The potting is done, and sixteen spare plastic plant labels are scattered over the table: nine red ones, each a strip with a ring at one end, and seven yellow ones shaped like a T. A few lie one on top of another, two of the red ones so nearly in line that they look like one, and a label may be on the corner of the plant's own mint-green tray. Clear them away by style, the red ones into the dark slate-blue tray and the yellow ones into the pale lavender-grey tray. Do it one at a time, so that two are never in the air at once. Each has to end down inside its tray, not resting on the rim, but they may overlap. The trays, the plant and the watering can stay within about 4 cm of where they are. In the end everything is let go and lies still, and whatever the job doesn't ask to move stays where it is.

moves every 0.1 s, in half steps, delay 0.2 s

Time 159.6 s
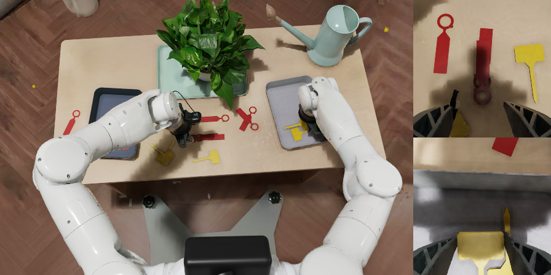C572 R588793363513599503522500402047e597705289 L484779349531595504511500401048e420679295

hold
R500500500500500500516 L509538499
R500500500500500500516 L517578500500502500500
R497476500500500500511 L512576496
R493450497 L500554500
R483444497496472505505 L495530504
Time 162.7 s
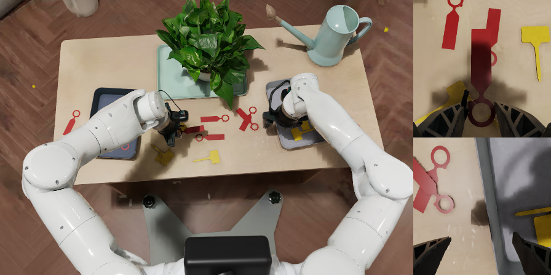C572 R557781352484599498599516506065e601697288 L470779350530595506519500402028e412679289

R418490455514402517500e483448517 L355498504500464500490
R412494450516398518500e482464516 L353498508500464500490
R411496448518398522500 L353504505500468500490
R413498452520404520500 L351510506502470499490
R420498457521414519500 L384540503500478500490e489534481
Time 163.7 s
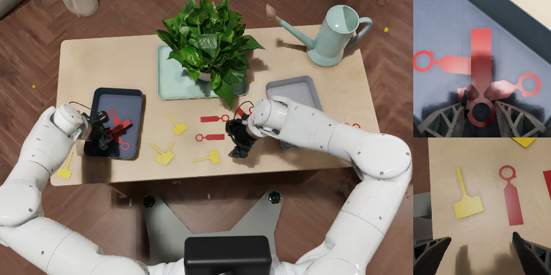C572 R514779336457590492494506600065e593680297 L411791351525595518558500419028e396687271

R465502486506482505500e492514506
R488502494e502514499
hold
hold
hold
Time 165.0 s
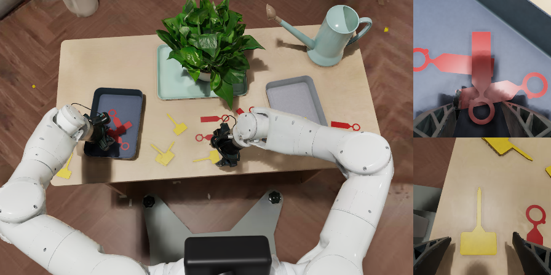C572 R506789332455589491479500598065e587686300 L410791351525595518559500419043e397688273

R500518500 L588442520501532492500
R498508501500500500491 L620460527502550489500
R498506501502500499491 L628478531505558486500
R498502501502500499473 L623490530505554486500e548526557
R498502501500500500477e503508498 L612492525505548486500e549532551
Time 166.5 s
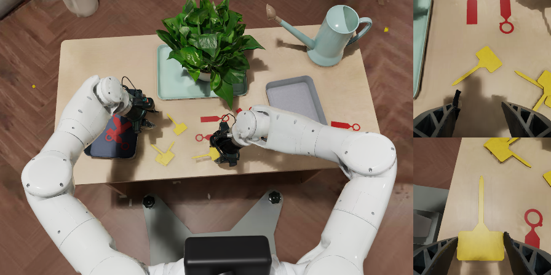C572 R505782332456589490480500598047e590684298 L453777361545589502504500400043e410688288

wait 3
R528492515500504500490 L527500493
R554482527500508500490 L553502489
R592482549500520497490 L594502479
R618484565502530496490 L620502475
R632490570502540496490 L637500471
R631494568502544496490e556514455 L635502469e528526519
R631496568500544497490e550522457 L628504469e533532518
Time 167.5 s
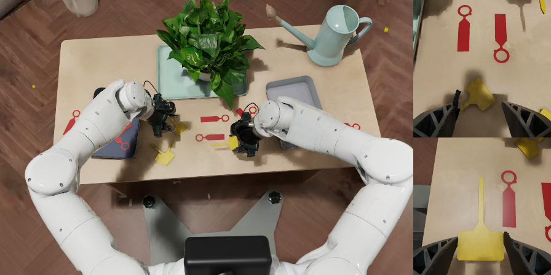C572 R525779341456590497495501600047e599682293 L473778357544590502505500400043e413689290

R628500565500546500490 L625502472
R631502566501546502490 L592500481
R631502566501544502490 L564500483
R631510566501540502490 L528500495
R626518565502534503490e500534497 L512500496
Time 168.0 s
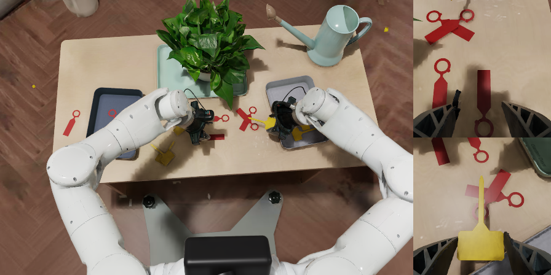C572 R557778358459590515534500594047e609685284 L500779351545589502504500400043e421694295

R594548545501524502490e487546507
R560576526500516503490
R522574506498506501490
R507558500
R497530500
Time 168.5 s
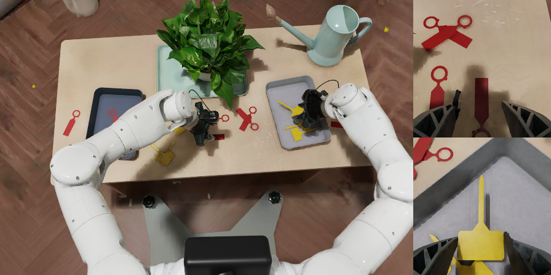C572 R582789370462589525555500583047e607693284 L503779350545589502503500400043e423694296

R497512500
R498500504
R498500504
hold
hold
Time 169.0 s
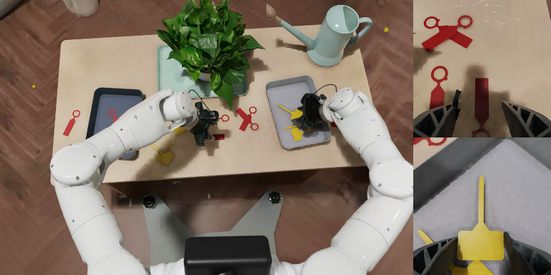C572 R582793370462589525555500583047e605696286 L503779351545589502503500400043e423695296

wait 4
R500500500500500500516 L504542499
R500500500500500500516 L508584501
R499478498500500500511 L505582494
R496456498 L499556496
R478438486500504500463 L498530501
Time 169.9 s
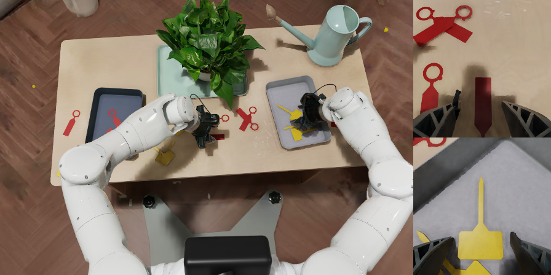C572 R581792370462589525555500583060e606695285 L504789351546589502504500400043e425699296

R458432476500508500463 L499518498
R435444465501510502476 L500508500500500500489
R427462457503512500495 L500506497500500500489
R439480460501508502500 L500504497500502500472
R456488470e513510481 L499504498500502500477
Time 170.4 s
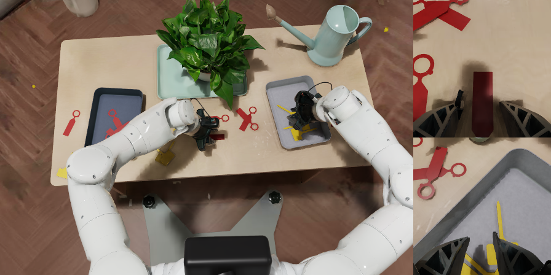C572 R571780365465589527561500579025e612689279 L504794351546589502504500400036e428702296

R482496486e508510487 L498490497500500503487
R494502492 L499474496500500503487
R505502496 L502440499500502500487
L502416499e474474494
L503442500e481486494
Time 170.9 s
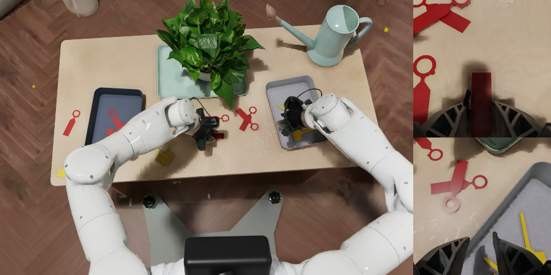C572 R563777360464589528563501578024e615690276 L504791351545589502504500400024e427700296

L507480500
L502500496
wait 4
R469500491 L470496507498496501490
R437500481 L438494517500490503490
R391502465 L395494536499474506490
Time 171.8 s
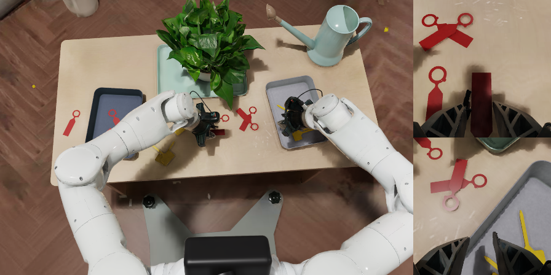C572 R563777360465589529564500577024e615690276 L503782351545589501504500400024e423697295

R365504457 L372494541497462507490
R349504448 L362494548500450507490
R351504447 L362494548502446506490e449512453
R351504447e449550542 L366498543500444503490e456520453
R349506448e438554544 L365498545502440499490
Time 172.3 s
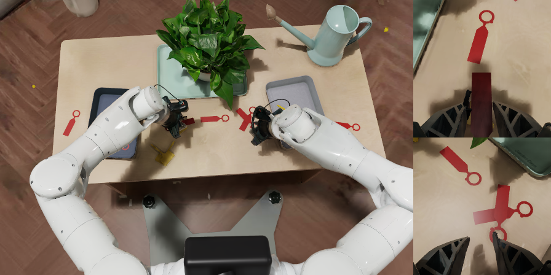C572 R536778352466589530565499576024e609695281 L474781360538592514535500406024e412695288

R347506445 L362496548504442499490
R347504445 L360500545504444499490
R348504447 L361502543505450496490
R349504448 L358504543505454494490
R355504449e387522542 L384528537505466496490
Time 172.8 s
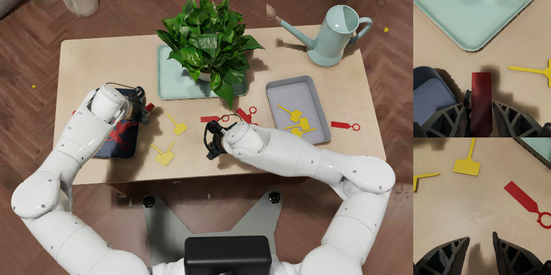C572 R501779340466589530564499577024e592706292 L440781372526591532576501435024e404699278

R358502450e383512535 L409552528503478498490
R393500464 L457558512500490497490
R420498474 L478550501
R461502486 L497528500
R484502492 L499510498
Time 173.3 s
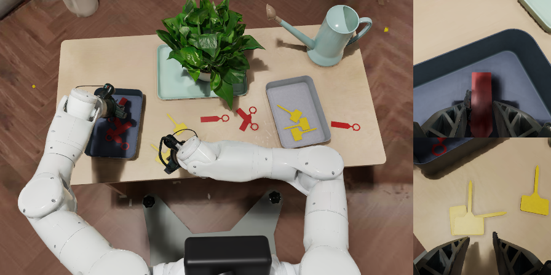C572 R470779330465589529563500577024e569712299 L418790379522589541588500453024e405703279

hold
hold
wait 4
R474518522 L500500500500500500514
R448538540 L500500500500500500514
R437546546 L495472496500500500510
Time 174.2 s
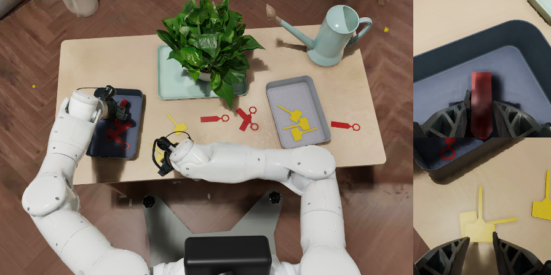C572 R466780330464589529563500578024e563712300 L418792378522589540588500453025e406704279

R437546546 L489444491
R461544528e440492499 L457432467501500502505
R487542507e472498498 L431438441502502499505
R501526502 L405460423
R500514500 L403478420
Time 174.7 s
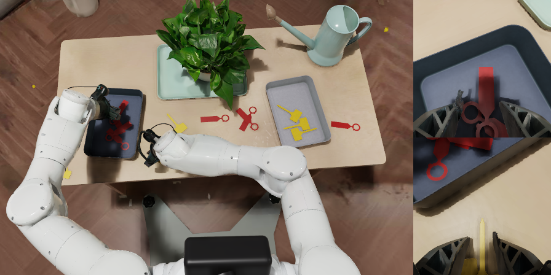C572 R453792339464589528563501577024e548713300 L411782373521589540588500453040e400699273

R497506500500498500490 L428494434
R500504500500498500490 L449496453
R500500500500500500480 L482498478
R500500500500500500484 L493500493
L504502499
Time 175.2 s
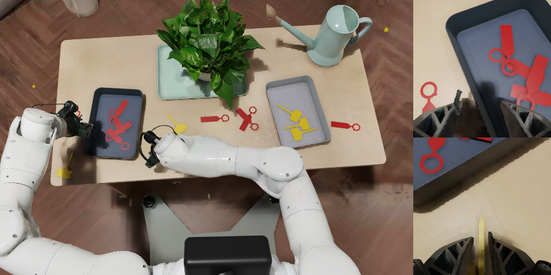C572 R454795339464589528563500578010e547713299 L393777358522589540588500453041e391693258

L504502499
hold
R500484500
R500470500
R501438504
R501416504e517458520
R497440507e509466516
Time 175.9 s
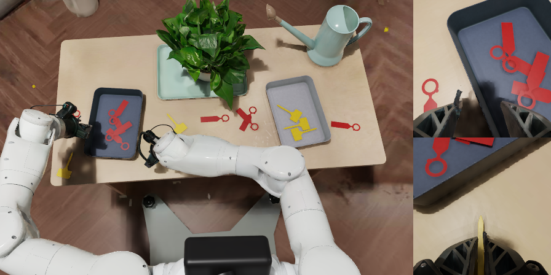C572 R454791338465589528563501578005e547712300 L392777357522589540588500453041e391693258

R500476510
R505496504
R504498502
R504498502
hold
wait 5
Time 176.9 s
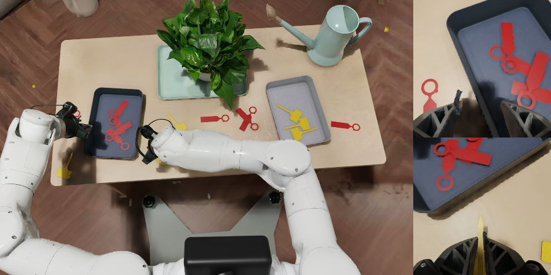C572 R453782339464589528563500578005e551707302 L392777357522589540588500453041e391693258

hold
R532492507 L531500502498504501500
R564484513500502500496 L564502503498508501500
R609482528500506500496 L610500509499524498500
R634484532500508500496 L635500509497534500500
R649492536500510500496 L647500510498540497500
R649494536500510500496 L646500508499546496500
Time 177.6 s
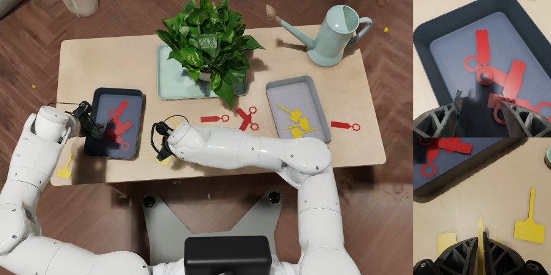C572 R472779342465589529565501576005e566704302 L412778358526590535581499441041e393694262

R652498533502512499496 L642500509499548496500
R652500533502514499496 L643500508501550494500e539530554
R650502530499512498496 L640500510504550492500e543536553
R651500532499512498496 L641500511505548486500
R652500533500514500496 L639500511506544488500
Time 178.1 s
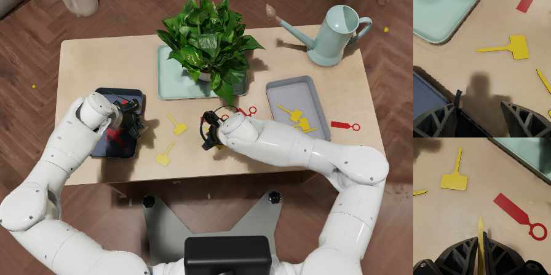C572 R506778349467589532570500571005e592700294 L446779359541589521551496414041e400698273

R652500533502514499496 L636502511507542490500
R654500532502514499496 L633502510507536490500
R654500532500512500496 L629502511506530491500
R655504534500512500496 L595502508504522495500
R653508535502512499496 L565500508502512496500e544522520
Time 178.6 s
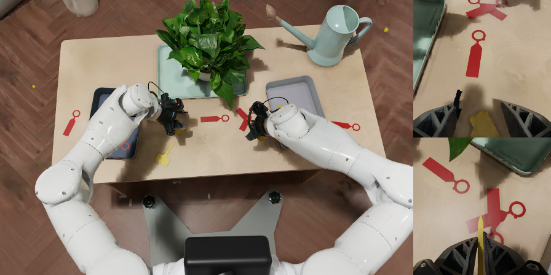C572 R546778357470589534577501564005e610693281 L486780362557582506512499401041e415704287

R619538525500510497496 L525500507e519518506
R586566517499506498496 L510498503
R540572504e491534504 L495498504
R516560498e489534505 L495500504
R495534496 L495500504
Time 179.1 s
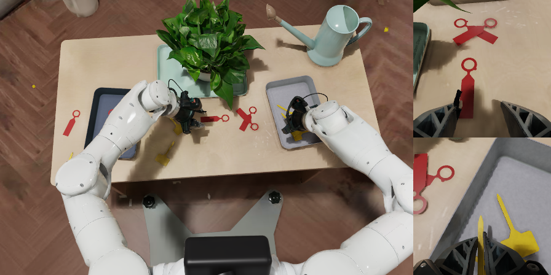C572 R571786363473589537581500559005e615692275 L495780362559581503506499400041e422707291

R496516495 L497498502
R497502500
hold
L497498502
L497498502
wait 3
R498502501500500500516 L503540525
R498502501500500500516 L508578546
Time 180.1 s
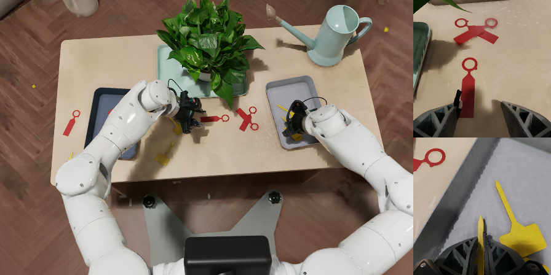C572 R572792363473589536581500559005e613696276 L495780362559581503507499400041e424708292

R496470501500500500511 L504580526
R494438499 L496558508
R462424502498498497528 L496532501
R432430498494494492528 L500518500
R388458495490488490515 L500508500501500502491
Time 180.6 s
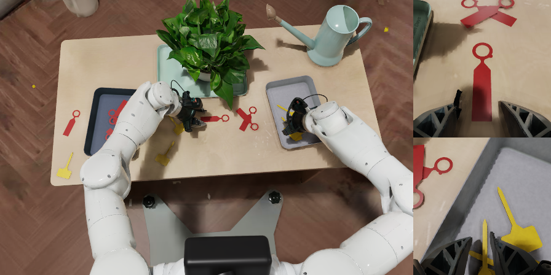C572 R571785362474590534581501559025e614694276 L496793368559581503506499400041e435712295

R369486493487488489500 L500506500501500502491
R390502491490488493500 L502504499500502500473
R421506493493492497500 L499504498500500500477
R466506497 L499488498500500500489
R487502499 L499474498500500500489
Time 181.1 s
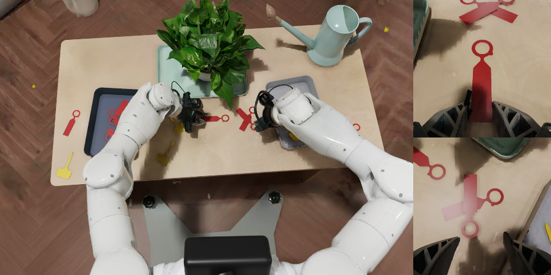C572 R546779360479595524576500565046e605694286 L496794368559581504506500400022e435712295

Re495470511 L495442489500500500489
Re494464512 L494420477
R507494507 L497444485
R504496505 L505480494
L505500496
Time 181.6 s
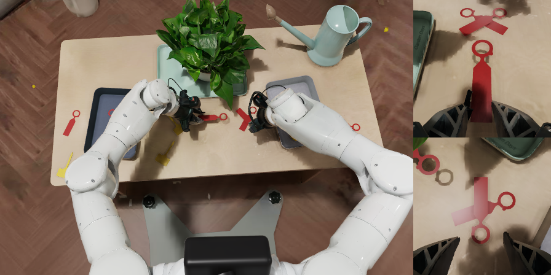C572 R543780360479595523576501565046e603691289 L494784366558581504507500400022e427709293

hold
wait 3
L468488501500494503490
L436478500499486506490
L389476504499466508490
L365478501499452508490
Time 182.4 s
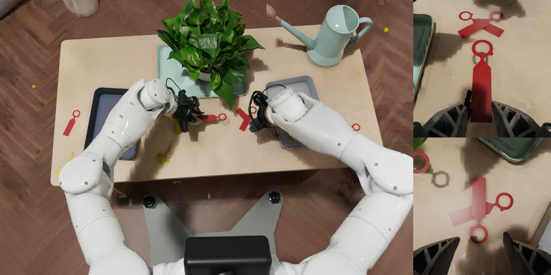C572 R544779360479595523576501565046e603690289 L490782365557582505509499400022e422707291

L353486498499442508490
L357490497500436507490
L359494496502436503490e438512411
L357496497506434498490e450514410
L356498498508438494490
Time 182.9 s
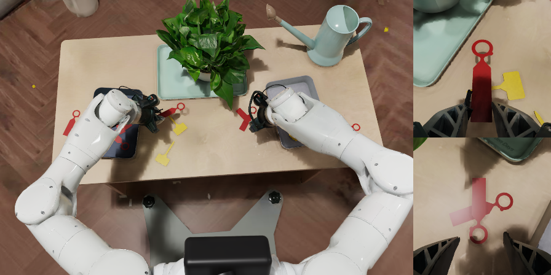C572 R544779360479595523576501565046e603690289 L451778365540586532561501421022e402705272

L353504498508444494490
L384534500508460494490
L414560498506476495490
L455564496500488497490
L480552500
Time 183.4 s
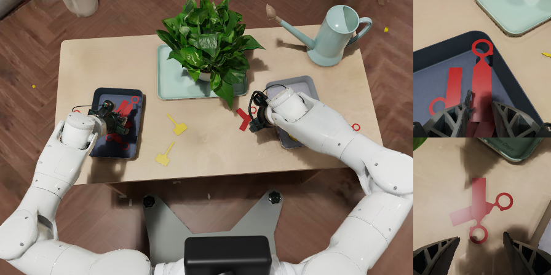C572 R544779360479595523576501565046e603690289 L422783365527581552588501452022e394706257

L498528501
L498512497
hold
hold
R492540503 L498500501500500500516
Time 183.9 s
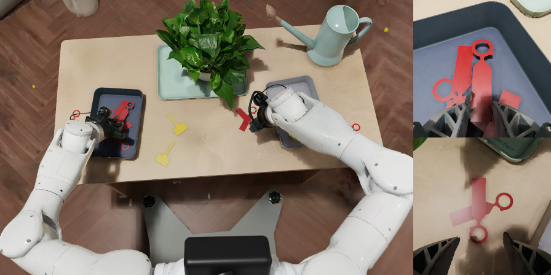C572 R544779360479595523576501565046e602691289 L418791365526581553590500456022e395709257

R486578505 L498500501500500500516
R490582493 L493476500500500500511
R496560491 L490452500
R499532496 L450440502501492502511
R499518496 L417444498500486500511
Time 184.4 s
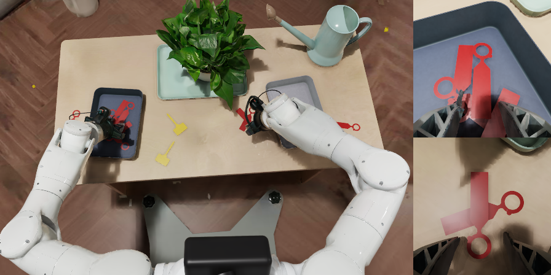C572 R542791361479595524576500565046e599695291 L417789364526581552590500456037e395708257

R498508497500500500492e493488507 L384466497500474500506
R499506496499500498492e494484509 L369484496501466502500
R501500502500498497473 L373498491501468502500
R498500501500498500477 L378496492501470502500
R500486500500500500488 L408496495501480502500
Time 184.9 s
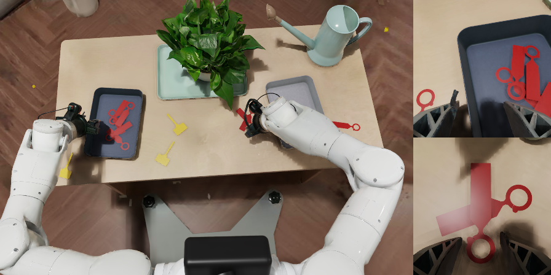C572 R542795361480595523576500565034e597695293 L393780363516581556596500474048e391702253

R502470499500500500489 L433496496500488500500e503510500
R500438500500500500489 L467496499e503512500
R501416502500500500489 L490498503
R499440506e512464496
R501478504e504480499
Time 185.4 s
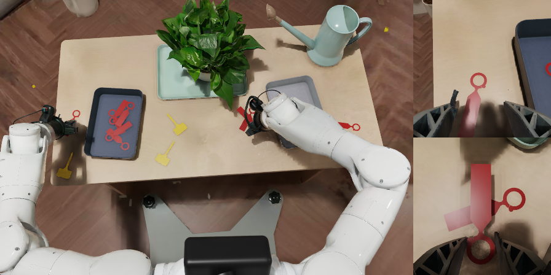C572 R542787360480595522576500565028e599692292 L376780362508581558599500486048e391703252

hold
hold
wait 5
R480498472500512500490
R460494448499524498490
R438496417496544501490
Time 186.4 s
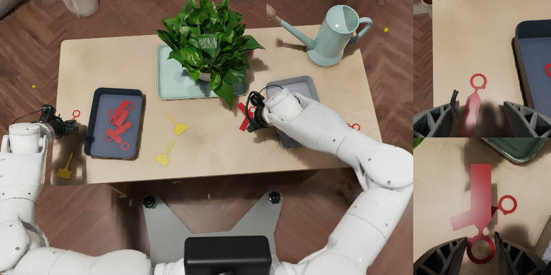C572 R541781360482595525579499562028e599689292 L376780362508581558599500486048e391703252

R428498407496566501490
R422506391497576500490
R413512383497578500490
R425542399498552501490
R441566429500530503490
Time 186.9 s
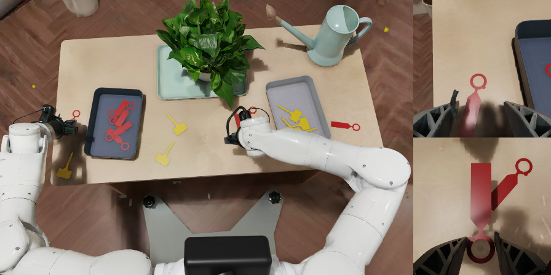C572 R528781342497595531599499513028e597694293 L376780362508581558599500486048e391703252

R470568458498514501490
R487558482
R498532497
R500512497
hold
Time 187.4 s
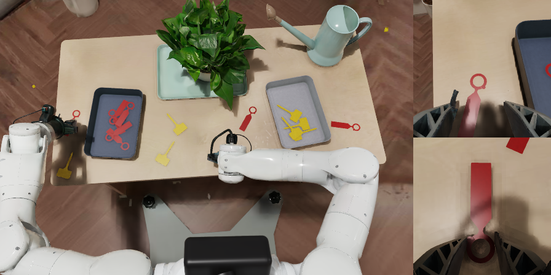C572 R518793329502595531600500492028e588704296 L376780362508581558599500486048e391703252

hold
R498500501500500500516 L479540491500524500494
R498500501500500500516 L458580483500546500494
R495474504500500500511 L456584477497524502500
R494448505 L479558491
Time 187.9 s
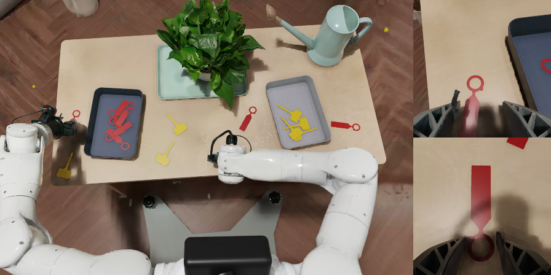C572 R518794329502595531600500492041e587704296 L373787361519580556595500468043e394705256

R465432527505486504523 L496530498
R441432545507472507523 L500516497
R411454562513456511512 L498506497500500500490
R397476572518446512500 L499506498500500500490
R399492568524442510500 L499506498500500500473
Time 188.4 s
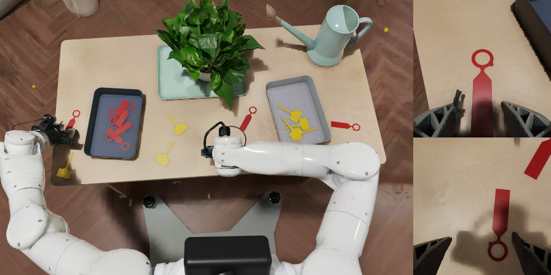C572 R509782335495594533600503508064e585699298 L371794360519581556594500467040e398710263

R400496567526442508500 L502504499500500500477
R407498562524450505500 L500488497498500501488
R408496564525458504500 L500472497498500501488
R428498547518472502500e450514509 L500440500500500500488
R451500531510486500500e461516504 L500420500
